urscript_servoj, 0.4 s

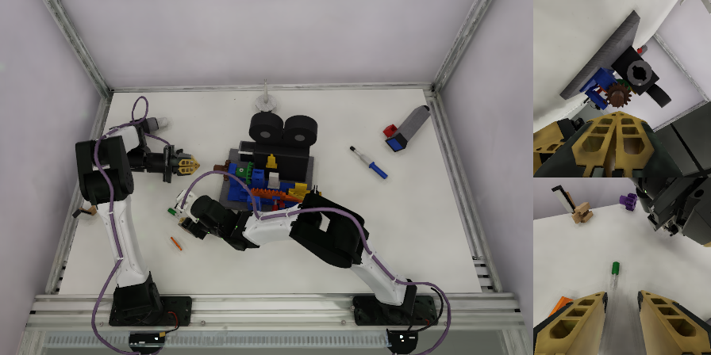R joints 67 130 80 17 10 2, 254 230 42, 47 70 -54, 85 -53 5, 37. L joints 10 137 94 -90 76 0, 379 212 92, 2 -98 -18, 70 -12 71, 0. Camera -159 -4 966, 49 2 -87, 0 -100 -2
servoj([1.1656, 2.2654, 1.3905, 0.2951, 0.1677, 0.0400]) # right
rq_move(154) # right
servoj([0.1827, 2.3834, 1.6447, -1.5683, 1.3286, -0.0068]) # left
rq_move(255) # left

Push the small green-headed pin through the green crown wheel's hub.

servoj([1.1772, 2.2581, 1.3275, 0.4146, 0.1353, 0.0631]) # right
rq_move(153) # right
